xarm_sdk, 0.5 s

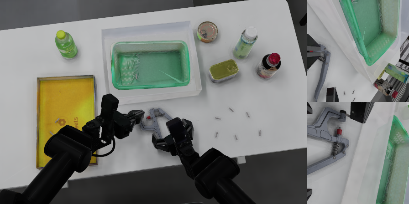R 432 -46 19, 70 30 -64, 39 -92 0, 107. L 471 47 59, 42 -74 -53, -67 -65 37, 3. Camera 144 24 1368, 27 -2 -96, -7 -100 0
right.set_servo_cartesian([431.9, -45.7, 19.0, 180.0, -49.9, 23.2])
right.set_gripper_position(850)
left.set_servo_cartesian([470.6, 47.3, 59.4, 145.4, -49.5, -18.3])
left.set_gripper_position(23)

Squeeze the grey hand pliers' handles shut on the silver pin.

right.set_servo_cartesian([432.0, -45.7, 19.0, 179.9, -49.9, 23.3])
left.set_servo_cartesian([478.2, 33.5, 55.5, 143.4, -51.6, -18.6])
left.set_gripper_position(1)
